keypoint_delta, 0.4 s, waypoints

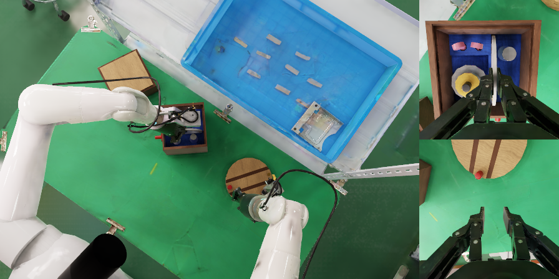R 91 1350 12, -19 98 8, 55 17 -82, 29. L -91 1389 261, 28 96 2, 8 0 -100, 5. Camera 1539, 0 99 16, 100 0 0

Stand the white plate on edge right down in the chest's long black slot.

R500500500497499504502501496 L500511500500500506501500496
